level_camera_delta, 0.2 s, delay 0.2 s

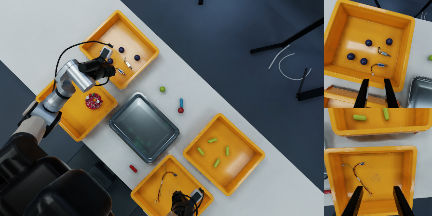R 106 1014 -380, 16 98 8, 68 -5 -73, 55. L -264 1024 262, 25 88 40, 85 0 -53, 25. Camera 1190, 0 100 5, 100 0 0

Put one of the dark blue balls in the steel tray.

L484537538494511507499
